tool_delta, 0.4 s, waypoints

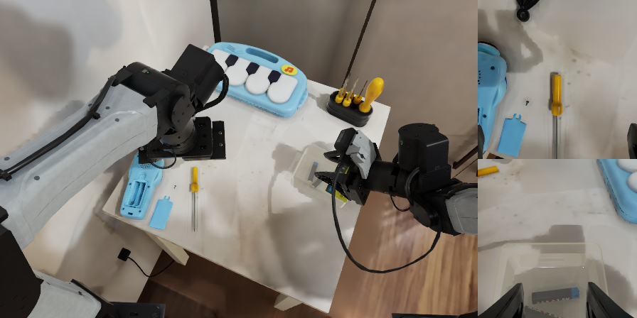R 162 646 288, -75 51 42, 47 -3 88, 44. L -105 585 293, -3 98 21, 100 2 6, 97. Camera 709, -1 90 43, 100 2 0

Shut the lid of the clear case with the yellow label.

R491500513499498503499 L500500500500500500501
